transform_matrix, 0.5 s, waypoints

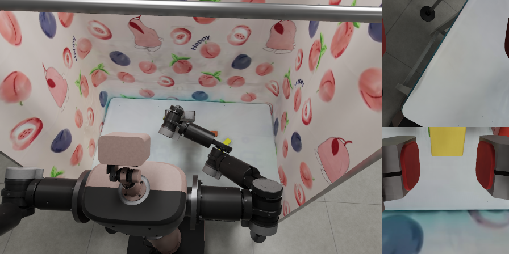R 561 -85 64, 47 0 -88, 2 100 2, 52. L 262 479 362, 58 -5 -82, 46 -80 38, 106. Camera -209 -175 1231, 53 3 -85, 6 -100 0
right matrix: -0.881 0.024 0.473 0.561 0.028 1.000 0.002 -0.085 -0.473 0.015 -0.881 0.064; gripper: 0.052
left matrix: 0.674 0.462 0.577 0.262 0.594 -0.803 -0.049 0.479 0.440 0.375 -0.816 0.362; gripper: 0.106

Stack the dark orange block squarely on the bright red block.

right matrix: -0.885 0.025 0.466 0.561 0.032 0.999 0.007 -0.088 -0.465 0.022 -0.885 0.110; gripper: 0.089
